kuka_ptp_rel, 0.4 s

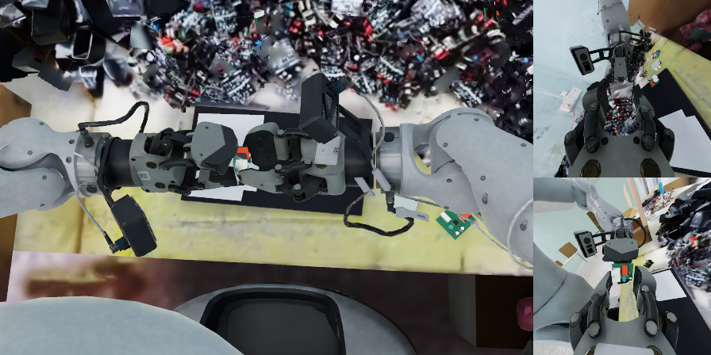R joints -48 -35 10 -90 -30 -53 -17, 283 -49 158, -1 100 1, 86 2 -51, 38. L joints 28 -51 19 -88 95 26 40, 281 -30 158, 0 -100 1, -50 -1 -87, 41. Camera 157 -201 942, 13 16 -98, 3 -99 -16

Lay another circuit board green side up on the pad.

R: PTP_REL {A1 4.72, A2 4.93, A3 -4.65, A4 -1.50, A5 -0.53, A6 0.59, A7 0.39}
R: GRIP(24.6)
L: PTP_REL {A1 -2.97, A2 5.93, A3 1.44, A4 -3.62, A5 1.61, A6 -4.36, A7 -0.90}
L: GRIP(58.1)
